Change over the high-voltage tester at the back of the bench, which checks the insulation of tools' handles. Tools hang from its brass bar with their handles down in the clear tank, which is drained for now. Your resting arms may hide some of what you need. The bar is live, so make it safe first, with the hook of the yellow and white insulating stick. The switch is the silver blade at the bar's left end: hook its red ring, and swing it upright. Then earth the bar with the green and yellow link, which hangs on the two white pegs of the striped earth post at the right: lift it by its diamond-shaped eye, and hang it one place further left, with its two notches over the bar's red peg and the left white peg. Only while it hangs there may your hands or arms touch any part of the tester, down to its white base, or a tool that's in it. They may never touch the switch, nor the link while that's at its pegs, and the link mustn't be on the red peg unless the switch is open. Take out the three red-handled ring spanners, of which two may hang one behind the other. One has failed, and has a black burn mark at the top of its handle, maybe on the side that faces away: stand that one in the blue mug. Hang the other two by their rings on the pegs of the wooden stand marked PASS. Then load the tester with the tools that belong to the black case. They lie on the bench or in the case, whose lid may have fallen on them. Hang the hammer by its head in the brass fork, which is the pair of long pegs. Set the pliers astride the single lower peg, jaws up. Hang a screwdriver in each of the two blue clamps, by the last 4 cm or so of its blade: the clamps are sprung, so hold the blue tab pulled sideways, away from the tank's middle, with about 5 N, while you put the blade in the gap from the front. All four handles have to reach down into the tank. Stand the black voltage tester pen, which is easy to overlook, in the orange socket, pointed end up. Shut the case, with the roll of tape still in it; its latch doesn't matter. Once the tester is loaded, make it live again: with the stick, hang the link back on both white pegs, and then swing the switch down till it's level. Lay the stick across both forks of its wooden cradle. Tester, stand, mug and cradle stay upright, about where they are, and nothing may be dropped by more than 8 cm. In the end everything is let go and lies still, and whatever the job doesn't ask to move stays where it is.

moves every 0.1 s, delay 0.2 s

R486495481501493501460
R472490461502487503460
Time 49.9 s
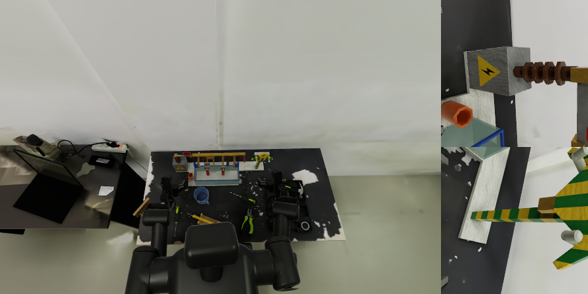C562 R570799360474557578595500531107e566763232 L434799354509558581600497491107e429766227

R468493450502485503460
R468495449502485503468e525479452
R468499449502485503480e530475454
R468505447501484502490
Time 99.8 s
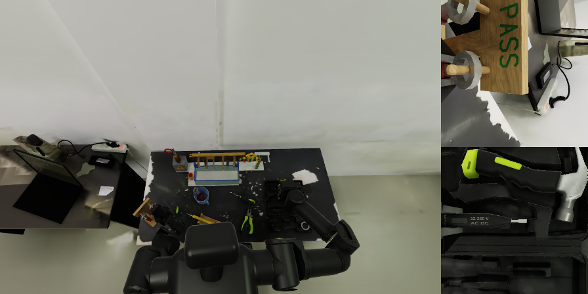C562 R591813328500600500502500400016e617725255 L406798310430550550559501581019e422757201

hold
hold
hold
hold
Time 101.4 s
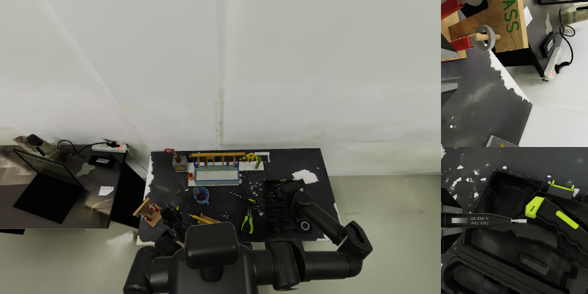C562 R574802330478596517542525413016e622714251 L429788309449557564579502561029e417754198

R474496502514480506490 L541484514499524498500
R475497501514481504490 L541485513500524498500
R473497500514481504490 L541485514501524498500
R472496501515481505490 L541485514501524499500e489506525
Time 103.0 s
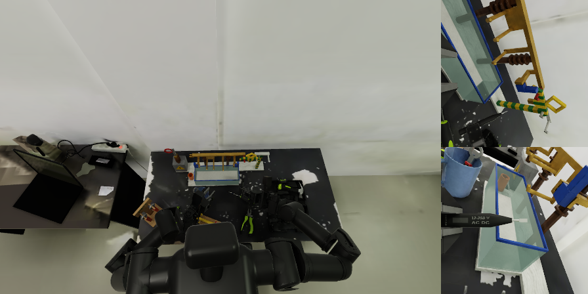C562 R528792335429549551569563537016e615729246 L490770327549547573583499444029e398755237

R472496503522492500490
R472496503523494499490
R471496501523494500490
R471496502523494500490e473529494
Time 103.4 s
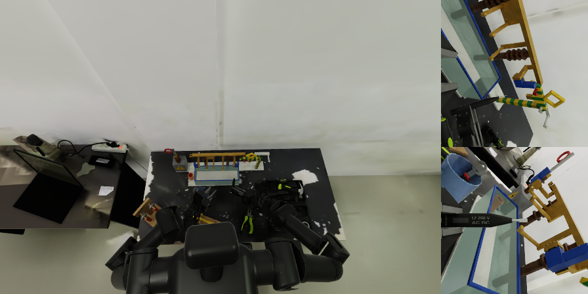C562 R516790336422531554563545564016e608739244 L491770327550547573583500444029e398755239

R472497503523496499490e470529494
R472496504523498499490
R475497502521499499490
R478498502518499500490
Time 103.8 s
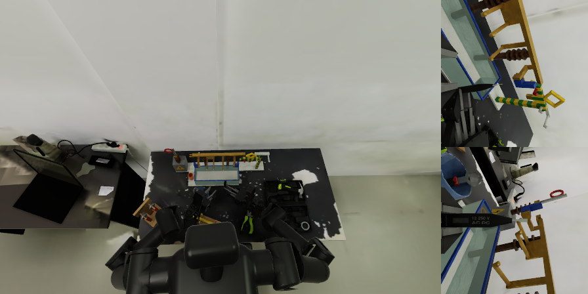C562 R504787336418512556558518580016e598749243 L491770327550547573583500444029e398755239

R484500502513499500490
R488500503509500500490
R495500502504500499490
hold
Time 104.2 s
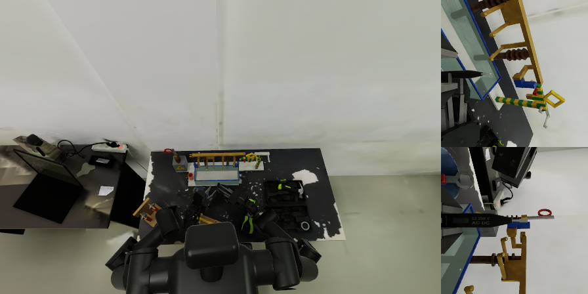C562 R497786337417500556556501583016e590755243 L491770327550547573583500444029e398755239

hold
hold
hold
hold
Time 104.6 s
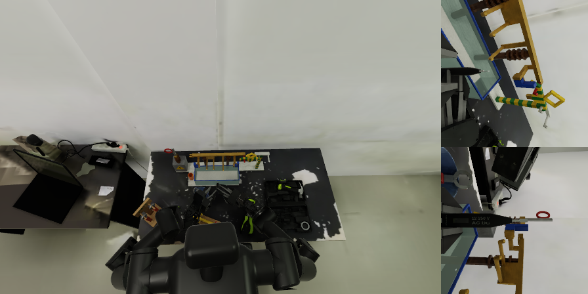C562 R497786337417500556556500583016e589755244 L491770327550547573583500444029e399756239

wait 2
L507505509
L512509515
L511508512
L509506510
L508505511
L508505510
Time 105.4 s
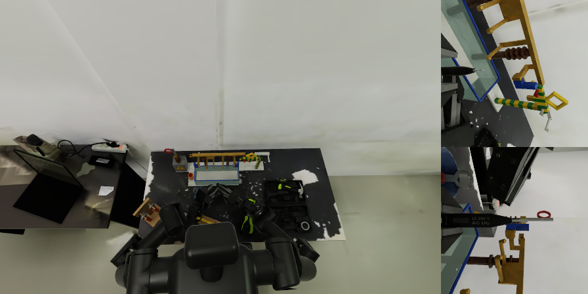C562 R497786337417500556556500583016e589755244 L494773332549548573583500444029e403758242

L506503506
L505503505
L504503505
L504503506
